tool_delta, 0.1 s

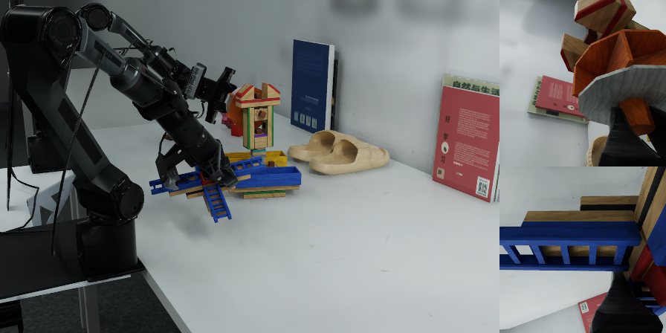R -39 355 1049, 52 74 43, -29 -32 90, 31. L -17 275 1349, 75 19 -63, -36 92 -16, 24. Camera 451, 0 30 95, 100 -1 0

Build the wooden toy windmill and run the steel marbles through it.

R456523504484486517469 L500500500500500500476
